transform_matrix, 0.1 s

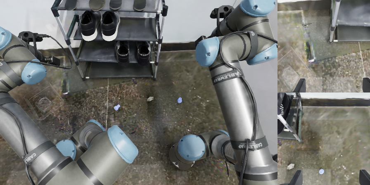R 381 -389 492, 47 1 -88, 3 -100 1, 88. L 372 375 418, 48 2 -88, 1 -100 -1, 88. Camera -183 -45 993, 55 -2 -84, -4 -100 0
right matrix: 0.883 0.032 0.468 0.381 0.032 -0.999 0.007 -0.389 0.468 0.009 -0.884 0.492; gripper: 0.088
left matrix: 0.879 0.010 0.477 0.372 0.002 -1.000 0.017 0.375 0.477 -0.014 -0.879 0.418; gripper: 0.088

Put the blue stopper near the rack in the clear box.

right matrix: 0.883 0.032 0.468 0.381 0.033 -0.999 0.007 -0.395 0.468 0.009 -0.884 0.506
